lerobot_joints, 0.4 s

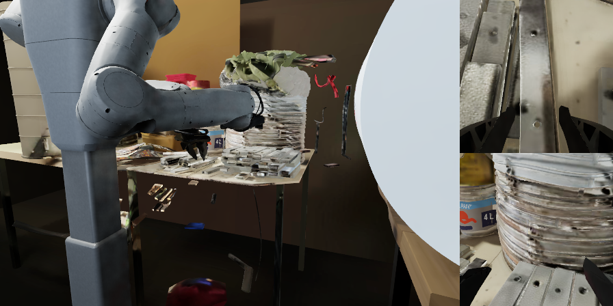R joints -130 -83 124 -125 14 13 39, 357 -307 174, 93 24 -27, 25 -97 1, 82. L joints 34 -86 6 -91 -116 -1 82, 374 -121 42, 50 -4 -87, -8 -100 0, 41. Camera -545 -608 248, 92 36 -18, 36 -93 0
{"right_j1.pos": -129.6, "right_j2.pos": -82.7, "right_j3.pos": 123.6, "right_j4.pos": -125.0, "right_j5.pos": 14.2, "right_j6.pos": 13.5, "right_j7.pos": 38.7, "right_grip.pos": 100, "left_j1.pos": 34.1, "left_j2.pos": -86.3, "left_j3.pos": 6.4, "left_j4.pos": -90.7, "left_j5.pos": -115.9, "left_j6.pos": -0.9, "left_j7.pos": 81.8, "left_grip.pos": 50}

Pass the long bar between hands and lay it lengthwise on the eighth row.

{"right_j1.pos": -129.6, "right_j2.pos": -82.7, "right_j3.pos": 123.6, "right_j4.pos": -125.0, "right_j5.pos": 14.2, "right_j6.pos": 13.5, "right_j7.pos": 38.7, "right_grip.pos": 100, "left_j1.pos": 32.7, "left_j2.pos": -87.5, "left_j3.pos": 8.4, "left_j4.pos": -88.7, "left_j5.pos": -117.0, "left_j6.pos": -3.1, "left_j7.pos": 80.9, "left_grip.pos": 50}
